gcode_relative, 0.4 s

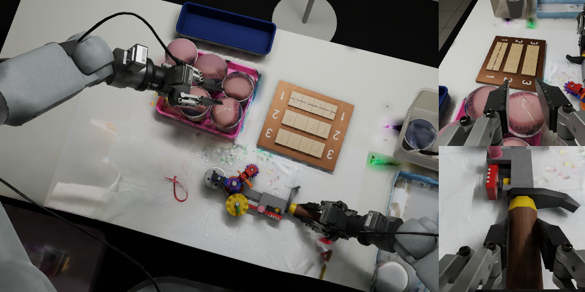R 324 -110 16, 10 75 -66, 99 -11 3, 28. L 495 137 203, 15 -82 -55, -98 -18 0, 26. Camera 142 42 1317, 22 6 -97, 26 -97 0

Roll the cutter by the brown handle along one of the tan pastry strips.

T1 G91 G1 X2.3 Y3.0 Z4.1 A0.6 B-0.4 C0.1 S43.1
T2 G91 G1 X0.0 Y0.0 Z0.0 A0.0 B0.0 C0.0 S27.2
